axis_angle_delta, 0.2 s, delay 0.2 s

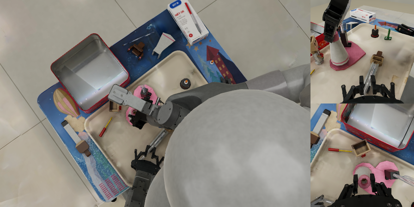R 269 31 107, 42 26 -87, 53 -85 1, 25. L 151 61 49, 59 -73 -34, -78 -63 1, 15. Camera 107 74 1241, 13 -9 -99, -59 -81 0

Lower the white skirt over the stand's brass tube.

right position: 0.0 0.1 -1.0; rotation: 0.18 0.28 0.94 0.1; gripper: 1.9
left position: 0.0 0.0 0.0; rotation: -0.73 0.06 0.68 0.1; gripper: 1.4
